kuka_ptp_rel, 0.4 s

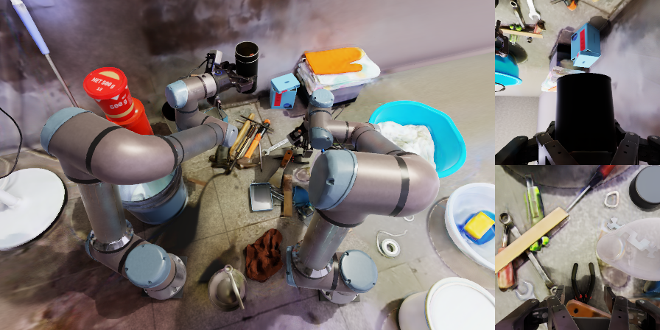R joints 85 -78 116 -128 -90 -91, 505 -217 83, 0 0 -100, -100 5 0, 60. L joints 65 -71 110 -205 -112 6, 654 30 362, 65 -72 -23, 74 67 1, 78. Camera -146 29 1061, 50 -1 -86, 2 -100 2

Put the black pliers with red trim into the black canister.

R: PTP_REL {A1 0.00, A2 -0.02, A3 -0.07, A4 0.09, A5 0.00, A6 -0.01}
R: GRIP(61.4)
L: GRIP(37.2)
